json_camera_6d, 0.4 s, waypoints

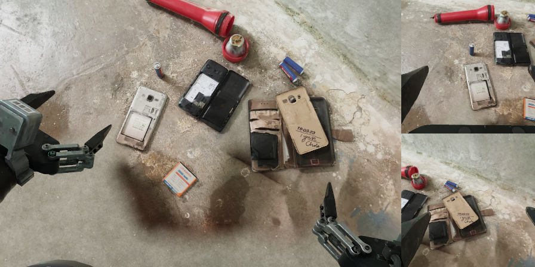R 221 75 450, 18 -67 72, 98 19 -7, 101. L -175 -37 504, 41 -54 74, 86 49 -12, 101. Camera 706, -1 -21 -98
{"right": {"position": [0.221, 0.075, 0.450], "rotation": [0.086, -0.714, -0.695, 0.980, 0.186, -0.071], "gripper": 0.101}, "left": {"position": [-0.175, -0.037, 0.504], "rotation": [0.300, -0.685, -0.664, 0.861, 0.494, -0.121], "gripper": 0.101}}

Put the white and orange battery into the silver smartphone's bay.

{"right": {"position": [0.206, 0.068, 0.462], "rotation": [0.122, -0.739, -0.663, 0.982, 0.188, -0.030], "gripper": 0.091}, "left": {"position": [-0.154, -0.023, 0.521], "rotation": [0.382, -0.726, -0.573, 0.839, 0.532, -0.116], "gripper": 0.091}}
